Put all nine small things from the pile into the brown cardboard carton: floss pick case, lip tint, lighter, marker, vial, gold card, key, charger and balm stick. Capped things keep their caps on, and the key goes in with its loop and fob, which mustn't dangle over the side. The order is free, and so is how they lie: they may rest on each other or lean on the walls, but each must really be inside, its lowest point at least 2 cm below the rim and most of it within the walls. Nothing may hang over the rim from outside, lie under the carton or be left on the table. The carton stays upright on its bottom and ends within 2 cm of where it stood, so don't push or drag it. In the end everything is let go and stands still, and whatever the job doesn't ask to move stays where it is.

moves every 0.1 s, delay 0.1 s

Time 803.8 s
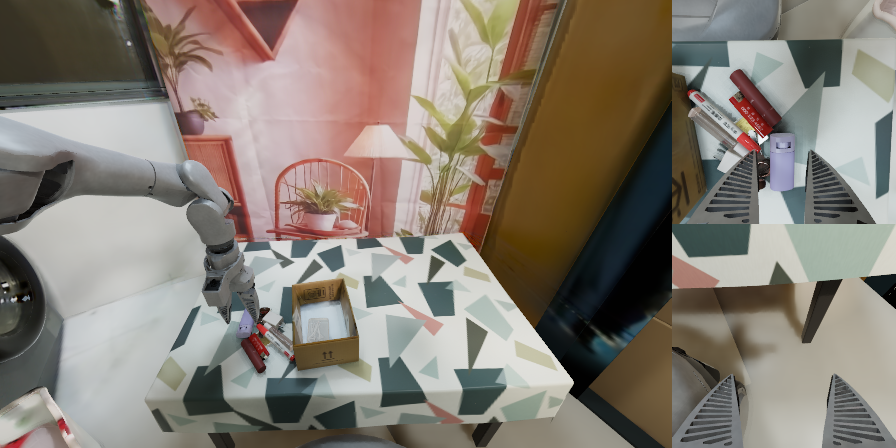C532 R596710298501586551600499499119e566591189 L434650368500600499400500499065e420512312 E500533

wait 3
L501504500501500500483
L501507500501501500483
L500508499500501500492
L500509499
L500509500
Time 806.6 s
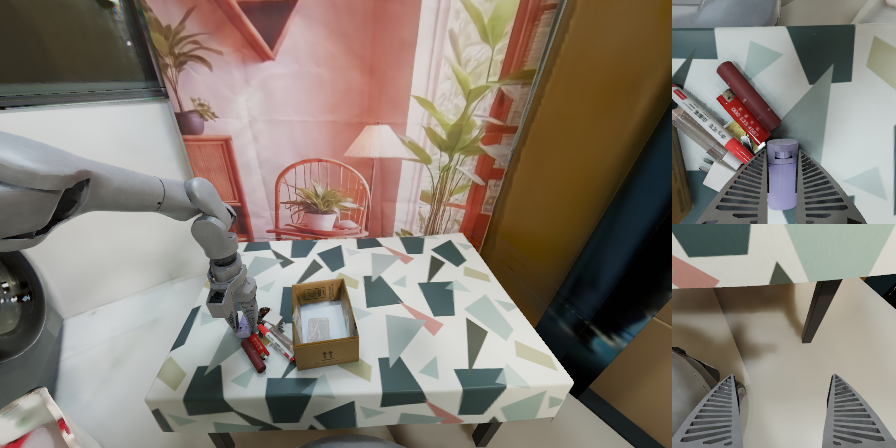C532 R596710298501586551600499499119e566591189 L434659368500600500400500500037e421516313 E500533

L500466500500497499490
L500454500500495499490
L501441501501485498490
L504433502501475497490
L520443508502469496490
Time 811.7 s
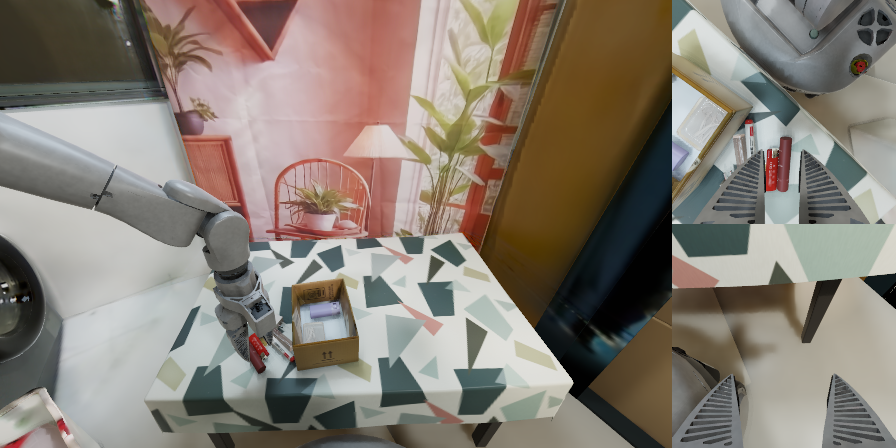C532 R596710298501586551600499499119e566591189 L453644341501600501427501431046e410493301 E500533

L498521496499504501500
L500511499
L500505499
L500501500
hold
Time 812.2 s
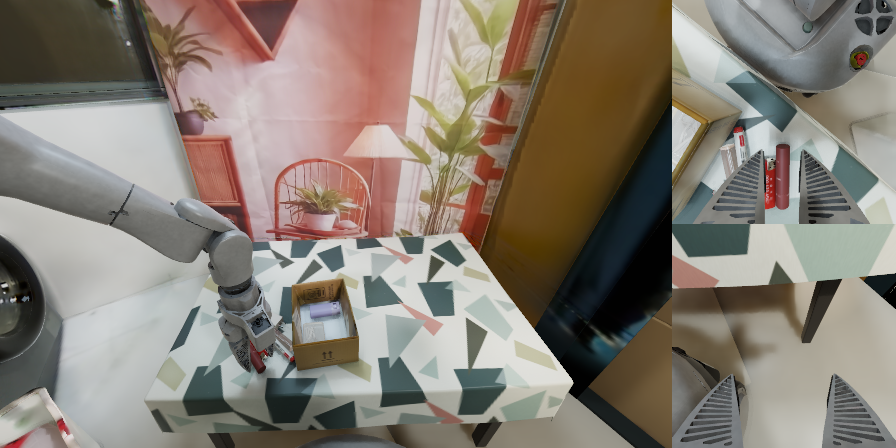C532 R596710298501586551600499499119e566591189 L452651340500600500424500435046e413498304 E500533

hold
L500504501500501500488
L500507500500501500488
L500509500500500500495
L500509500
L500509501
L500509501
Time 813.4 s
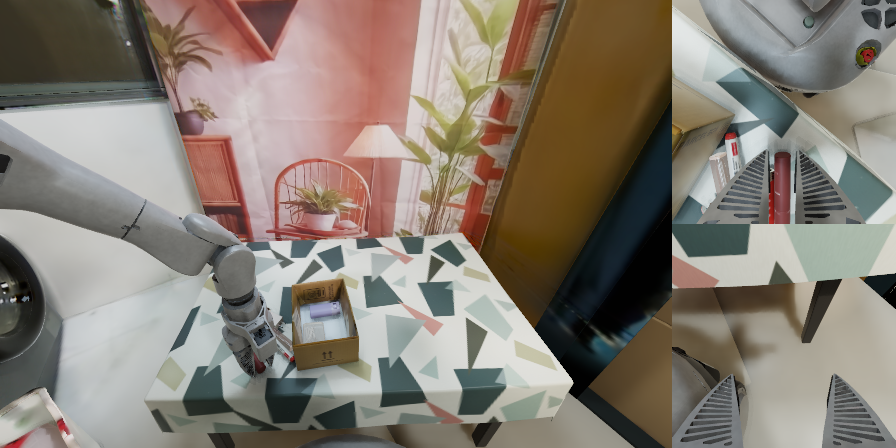C532 R596710298501586551600499499119e566591189 L452658340500600500424500435034e414503307 E500533

L500502501
L500500502
L499500502
L499500502
hold
L500500501500501500475
L500500501500501500475
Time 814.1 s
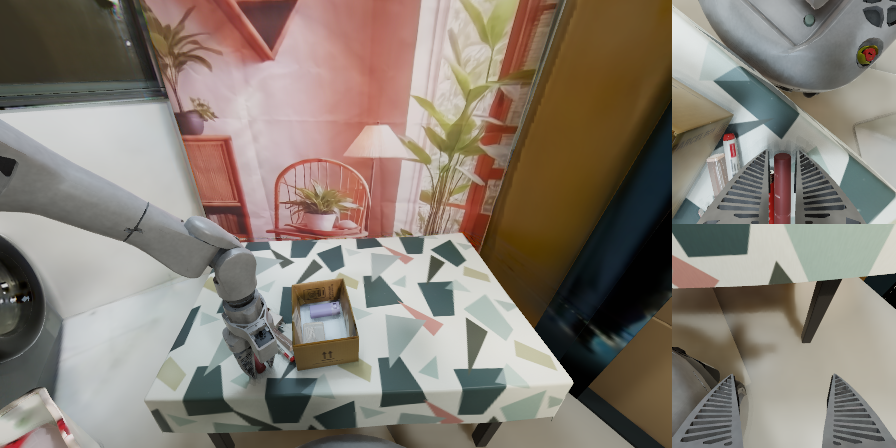C532 R596710298501586551600499499119e566591189 L452659340500600500424500435027e415504307 E500533

L500500500500500500488
L500500500500500500490
L500500499500500500490
L501500499500500500490
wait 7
L500493500
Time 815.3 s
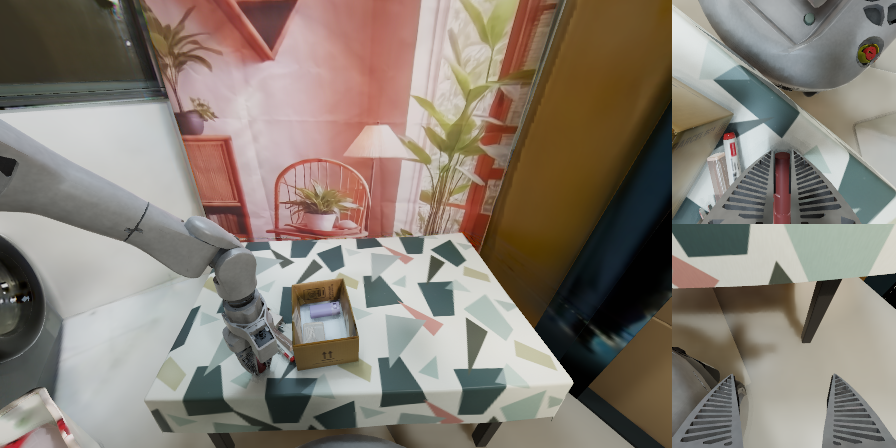C532 R596710298501586551600499499119e566591189 L452659340500600500424500435019e414503307 E500533

L500485500
L499470501
L498459500500501500490
L503446502501506498490
L507437503502510496490
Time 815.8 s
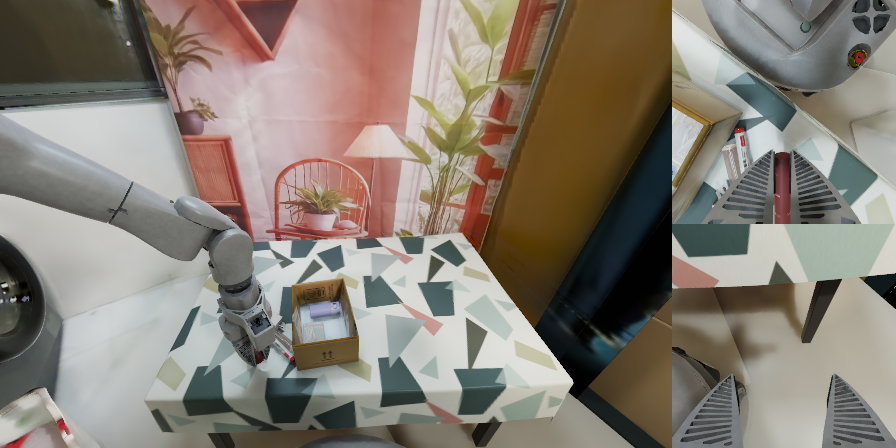C532 R596710298501586551600499499119e566591189 L453647340500600500422500437019e413496303 E500533

L526445511504514495490
L543457517505516495490
L555478517503517495490
L558494517502518495490e523507520
L560506514501518494490e527515525
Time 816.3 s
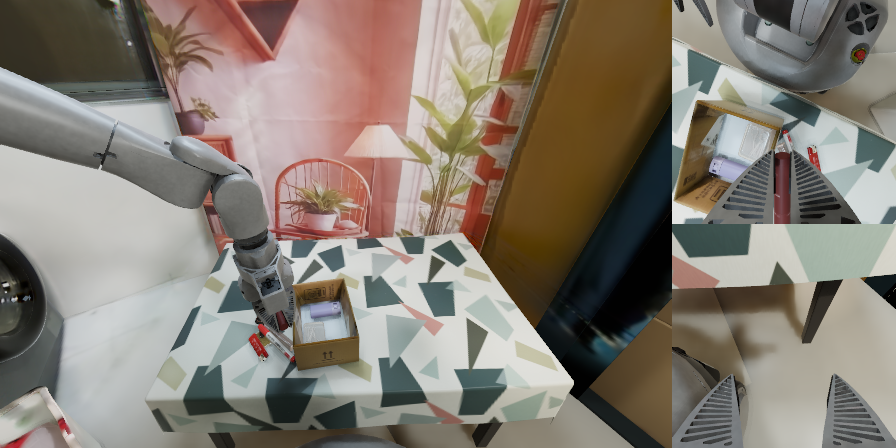C532 R596710298501586551600499499119e566591189 L472626347510599505409511459019e415486299 E500533

L559512512501517494490
L549529508501515495490
L540546503500513496490
L522554496499509498490
L510553492499505499490
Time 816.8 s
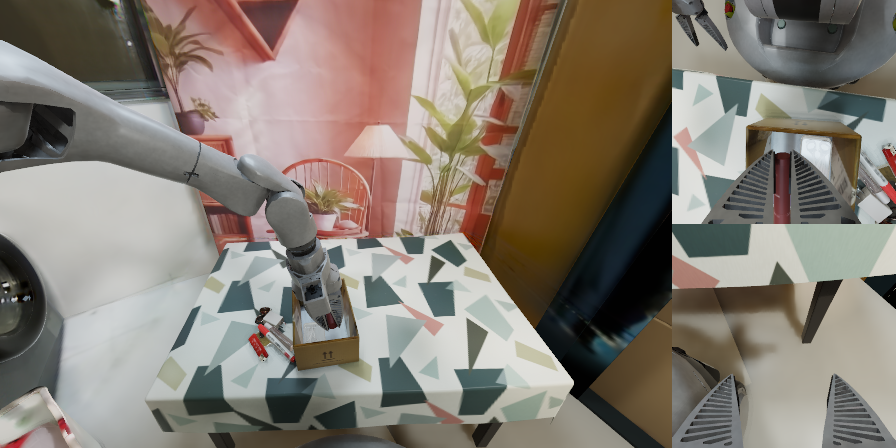C532 R596710298501586551600499499119e566591189 L497637352521598504404522484019e428496311 E500533

L501540493
L499527496
L499518499
L499516499
L498510500
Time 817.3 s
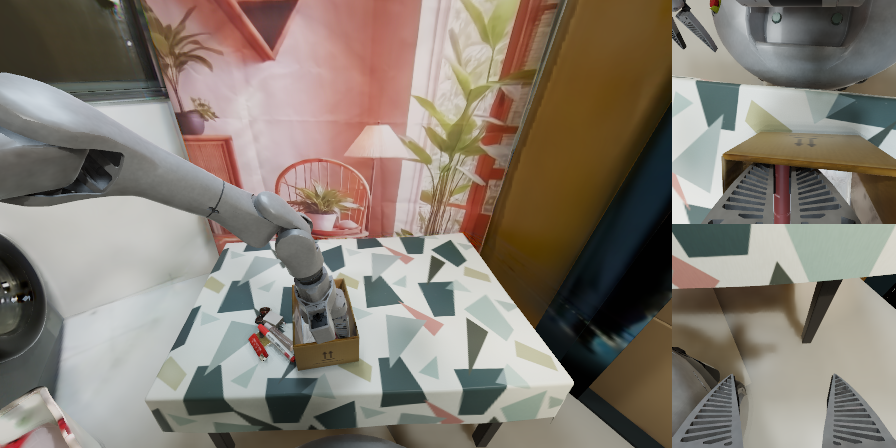C532 R596710298501586551600499499119e566591189 L500652350522597503403522487020e433506315 E500533

L497505500
L497502501
L498502501
L498501501
L498501501
L498501501
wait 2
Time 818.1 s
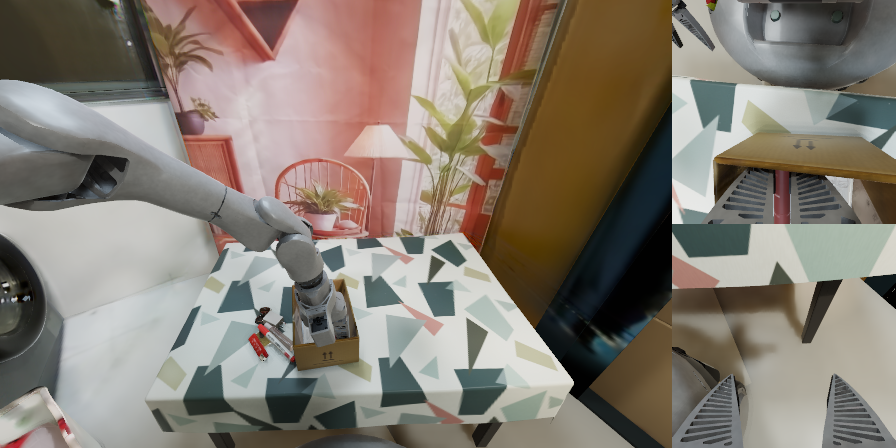C532 R596710298501586551600499499119e566591189 L499654350522598503403522487020e433508316 E500533

hold
hold
L499500500500500500514
L500500500500500500510
L500500500500500500507
hold
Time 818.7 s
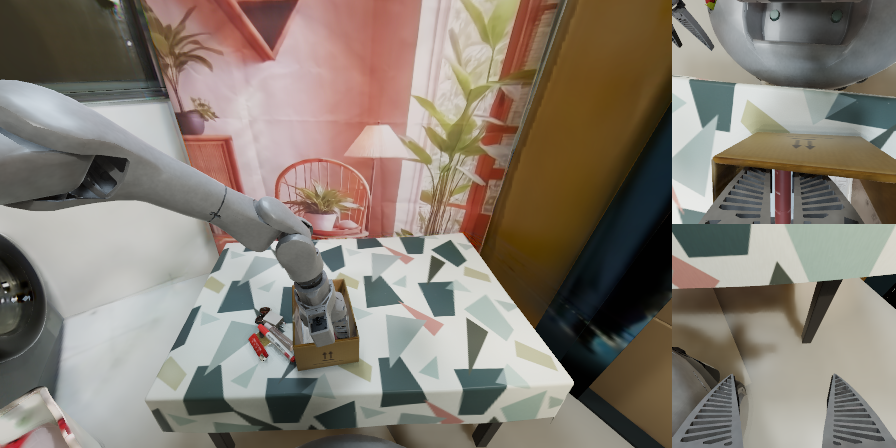C532 R596710298501586551600499499119e566591189 L499654350522598503403522487029e433508315 E500533

hold
hold
L500491500
L500483500
L498465499499497501500
L496451499499495502500
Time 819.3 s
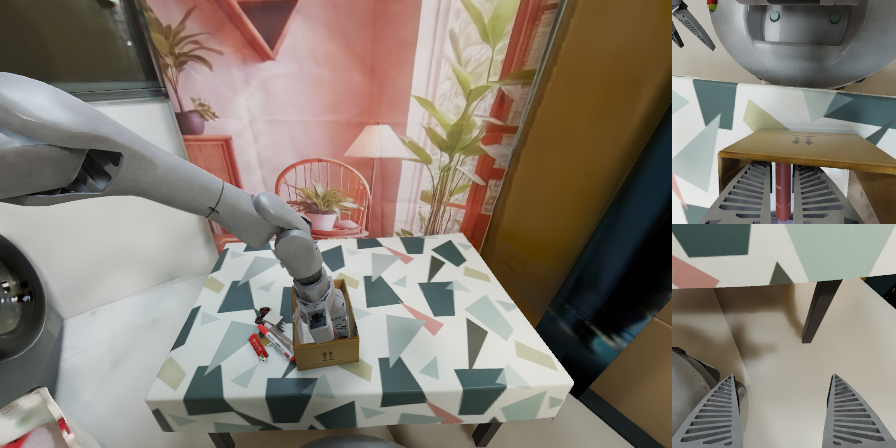C532 R596710298501586551600499499119e566591189 L498650350521598503403521486029e431505314 E500533

L478447502500491503500
L460450504500487504500
L443468503499484506500
L435483504499482506500
L432495502498481506500e465499480
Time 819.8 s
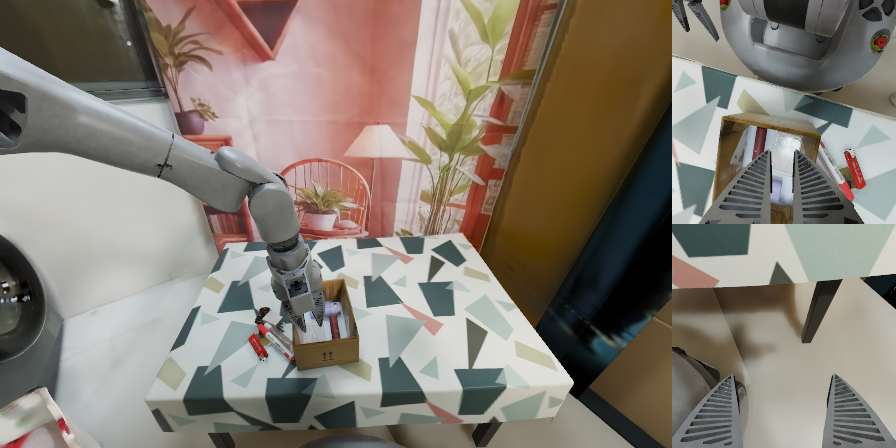C532 R596710298501586551600499499119e566591189 L480632350512599504406513467029e421492306 E500533

L434499501497481506500e467503481
L442520499497482505500
L452537500497483504500
L471543500497487503500
L487542499497491503500
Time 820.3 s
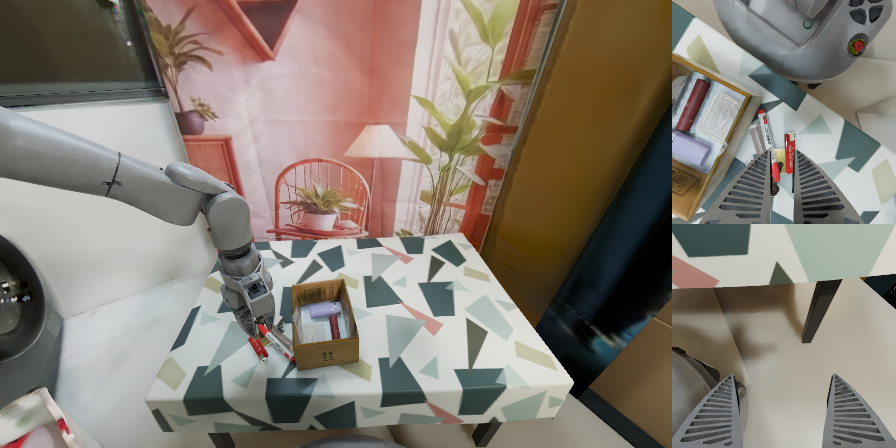C532 R596710298501586551600499499119e566591189 L452640351502600502420502441029e410496301 E500533

L498532497498496501500
L501521497499498500500
L501510498
L501503500
hold
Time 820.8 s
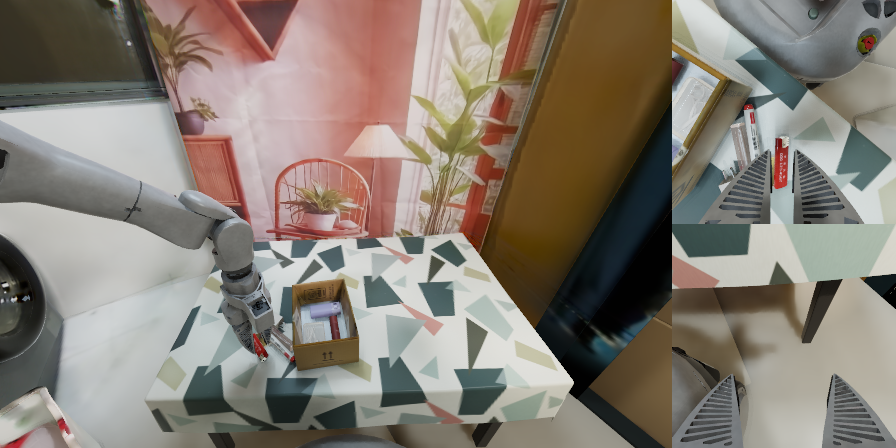C532 R596710298501586551600499499119e566591189 L450651350500600500424500435029e412503306 E500533

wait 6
L500504500500501500505
L501507500500501500505
L501509499
L500509499500502500500
L500509500
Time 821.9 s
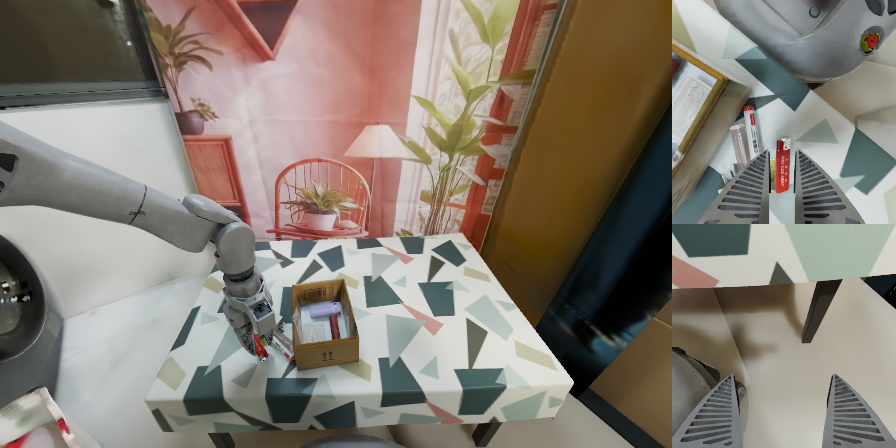C532 R596710298501586551600499499119e566591189 L450654350500600500423500436032e413504307 E500533

L500509499
L500510499
L500509500
L500509500
L500509500
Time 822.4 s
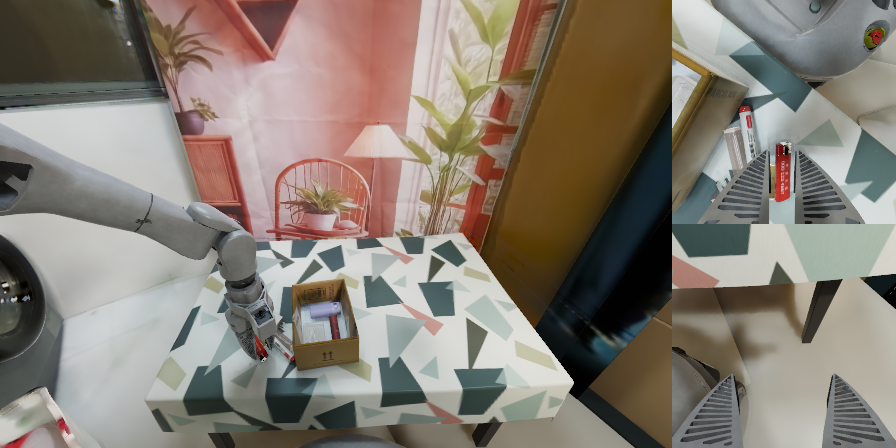C532 R596710298501586551600499499119e566591189 L450658350500600500423500436032e414507308 E500533

L499506500
L499502501
hold
hold
L500500500500501501476
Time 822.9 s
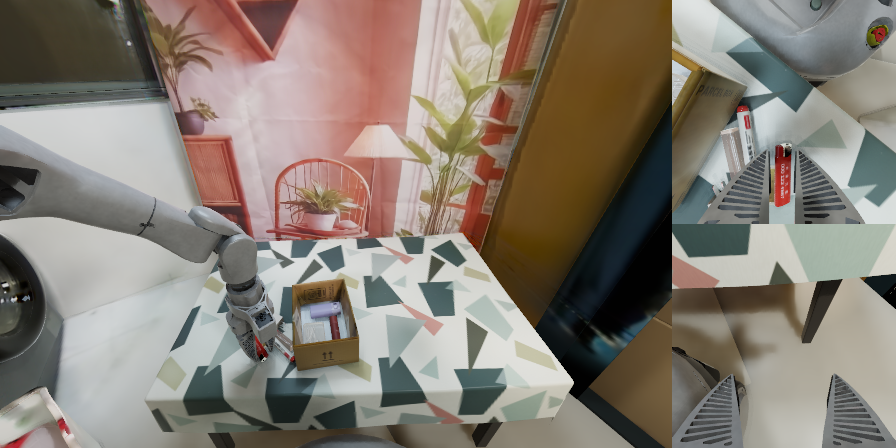C532 R596710298501586551600499499119e566591189 L450660350500600500423500436032e415508309 E500533

L500500500500501501476
L500500500500501500489
L499500499500500500489
L499500499500500500489
hold
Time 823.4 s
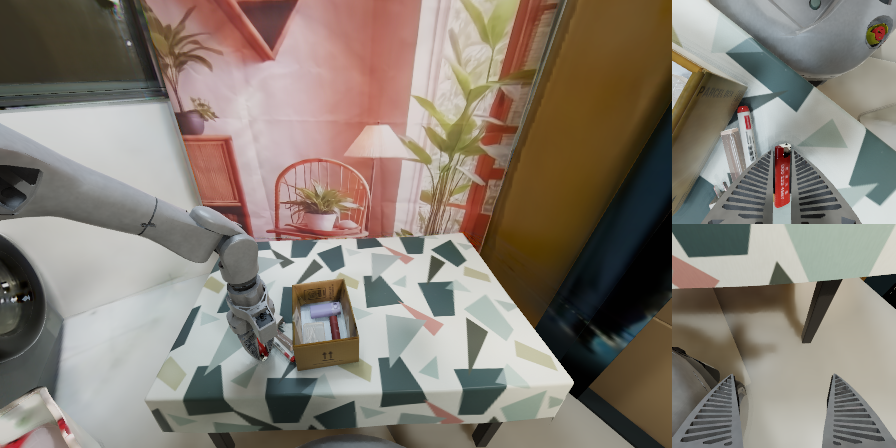C532 R596710298501586551600499499119e566591189 L450660350500600500422500437020e415507309 E500533

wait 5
L500492500
L500485500
L501469501500501500490
L501458500
L510444505501506498490
L517437509502511497490
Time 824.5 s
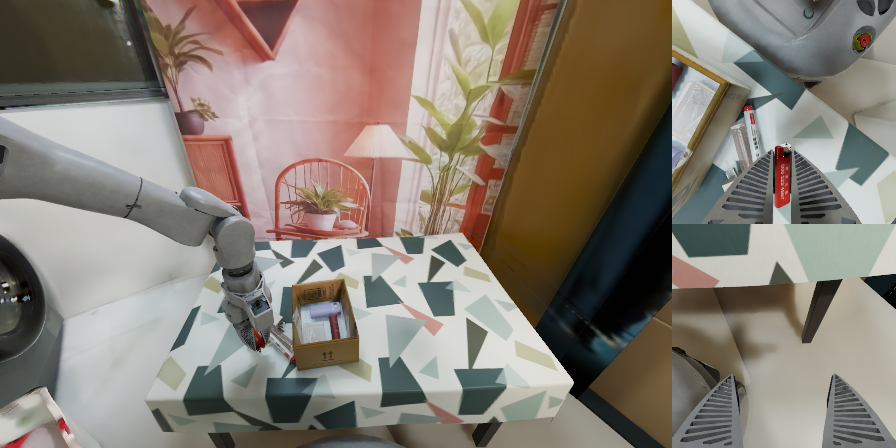C532 R596710298501586551600499499119e566591189 L450647350499600500421499439020e413501306 E500533

L536449519502515497490
L551465526502517497490
L559485527502518497490
L562498524501519497490e540514525
L563510524500518497490
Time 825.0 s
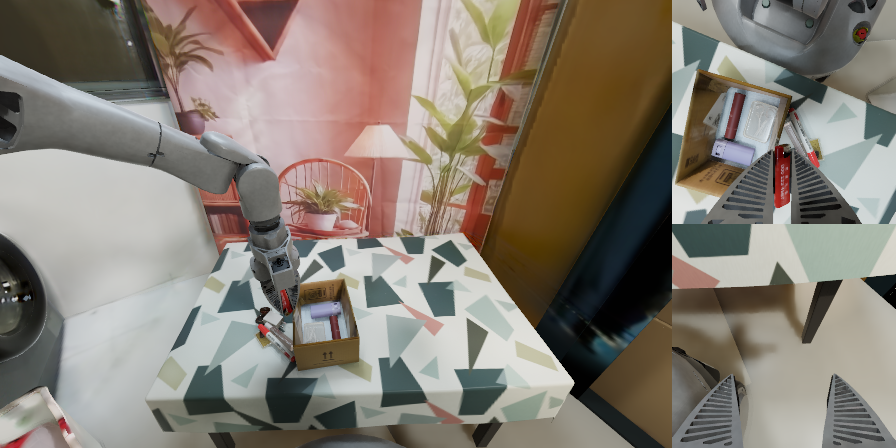C532 R596710298501586551600499499119e566591189 L472628361505600504407506463020e422494307 E500533

L560519523499517497490
L545534515499514498490
L533545509499511498490
L518539502499506499490
L510528498
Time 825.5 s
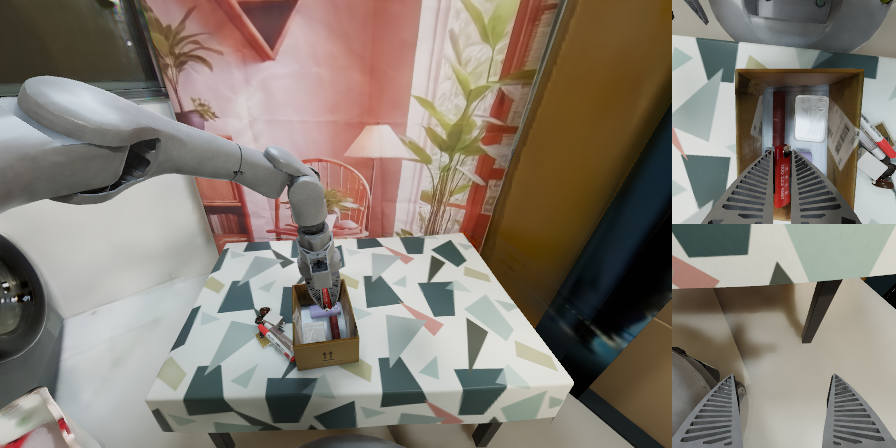C532 R596710298501586551600499499119e566591189 L493640371510599502402510485020e441507317 E500533

L505519498
L503517498
L502510499
L502504500
L502501500
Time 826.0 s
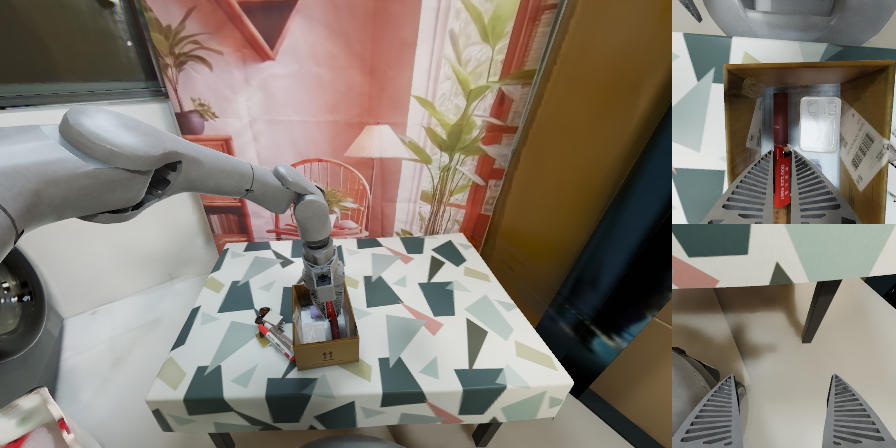C532 R596710298501586551600499499119e566591189 L495648370510599502401510486020e445513318 E500533

hold
hold
L501500500500500500514
L501500500500500500510
L501500500500500500508
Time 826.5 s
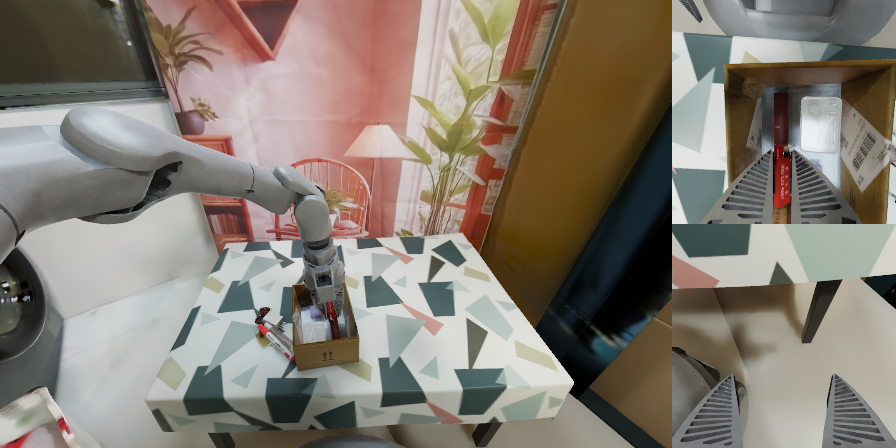C532 R596710298501586551600499499119e566591189 L495648370510599501401510486025e445513318 E500533

hold
hold
hold
L499493500
L498485499
